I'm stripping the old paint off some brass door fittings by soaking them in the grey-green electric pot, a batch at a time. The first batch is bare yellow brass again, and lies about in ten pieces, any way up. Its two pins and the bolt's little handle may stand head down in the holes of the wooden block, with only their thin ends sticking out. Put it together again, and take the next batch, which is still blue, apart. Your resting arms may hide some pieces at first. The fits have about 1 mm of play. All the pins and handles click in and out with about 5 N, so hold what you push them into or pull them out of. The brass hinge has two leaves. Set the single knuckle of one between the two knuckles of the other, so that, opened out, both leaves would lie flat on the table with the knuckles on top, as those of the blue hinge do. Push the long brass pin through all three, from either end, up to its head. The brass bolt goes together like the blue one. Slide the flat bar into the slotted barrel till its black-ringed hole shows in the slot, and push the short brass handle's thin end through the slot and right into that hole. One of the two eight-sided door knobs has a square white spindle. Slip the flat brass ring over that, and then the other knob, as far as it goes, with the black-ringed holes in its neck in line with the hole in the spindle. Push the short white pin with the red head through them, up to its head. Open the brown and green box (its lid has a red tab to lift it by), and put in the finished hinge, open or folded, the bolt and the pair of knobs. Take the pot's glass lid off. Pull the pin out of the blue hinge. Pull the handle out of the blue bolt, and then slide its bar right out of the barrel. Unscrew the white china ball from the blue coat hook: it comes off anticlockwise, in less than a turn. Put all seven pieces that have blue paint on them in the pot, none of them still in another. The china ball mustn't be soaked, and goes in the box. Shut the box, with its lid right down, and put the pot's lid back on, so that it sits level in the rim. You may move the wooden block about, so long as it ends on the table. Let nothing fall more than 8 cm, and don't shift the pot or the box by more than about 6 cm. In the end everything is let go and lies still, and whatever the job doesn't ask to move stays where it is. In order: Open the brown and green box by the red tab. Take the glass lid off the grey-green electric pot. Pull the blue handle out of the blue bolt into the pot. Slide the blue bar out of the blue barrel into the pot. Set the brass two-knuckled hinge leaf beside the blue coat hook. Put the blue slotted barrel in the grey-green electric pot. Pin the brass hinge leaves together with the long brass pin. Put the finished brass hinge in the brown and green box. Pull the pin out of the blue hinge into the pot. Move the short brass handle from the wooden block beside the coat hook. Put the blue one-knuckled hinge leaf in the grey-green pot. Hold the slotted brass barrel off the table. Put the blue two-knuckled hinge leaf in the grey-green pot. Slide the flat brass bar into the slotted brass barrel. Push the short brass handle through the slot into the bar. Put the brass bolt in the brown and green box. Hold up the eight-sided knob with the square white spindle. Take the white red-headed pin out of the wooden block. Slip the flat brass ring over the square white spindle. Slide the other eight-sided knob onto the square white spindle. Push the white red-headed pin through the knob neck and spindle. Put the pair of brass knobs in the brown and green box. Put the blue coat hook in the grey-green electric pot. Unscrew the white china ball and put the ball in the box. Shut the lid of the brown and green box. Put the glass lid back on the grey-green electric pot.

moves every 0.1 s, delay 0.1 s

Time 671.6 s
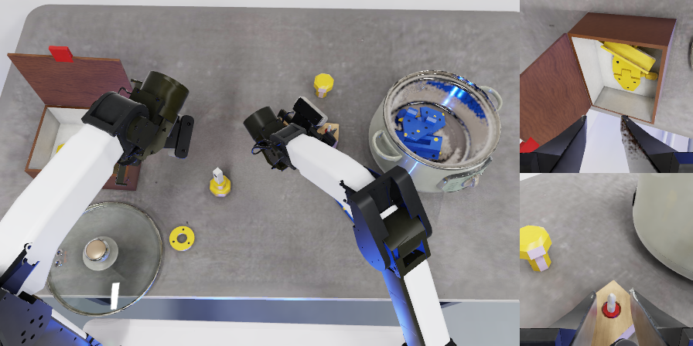C566 R541705370565548559567500426026 L439666344456577547479542412027

R503507504
R501506502
R499505500
R498505499498499501474
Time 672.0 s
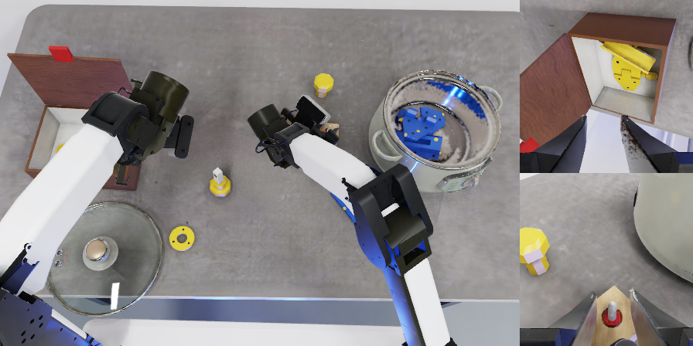C566 R542706372565548559567500426026 L439666344456577547479542412027

R498505499498499501474
R499504499498499501487
R498504499499499501494
R499504499499499501494
